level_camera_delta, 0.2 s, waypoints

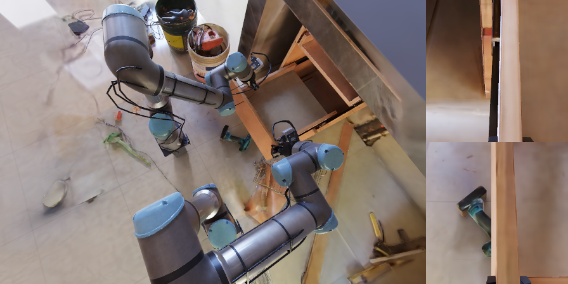R 299 785 201, -15 93 34, 88 -4 48, 18. L 239 866 578, 45 86 23, 50 -3 -87, 19. Camera 1309, 1 96 27, 100 -1 0

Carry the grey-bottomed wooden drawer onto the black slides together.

R511498506500500499483 L510498506500500499481
